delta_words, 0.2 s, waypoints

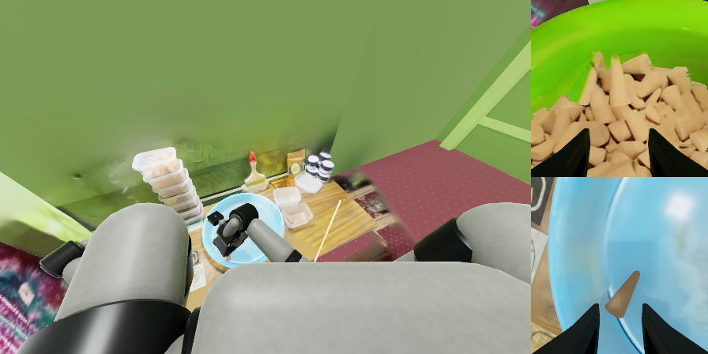R -150 618 253, -35 93 7, 66 19 73, 27. L -547 630 177, -34 93 18, 47 0 88, 38. Base. Camera 1003, -1 71 71, 100 1 0

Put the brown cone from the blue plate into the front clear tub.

R left 3 up 1 away 2 cw 1 open 1 L left 2 down 2 near 2 tipaway 0 open 1 B500500500
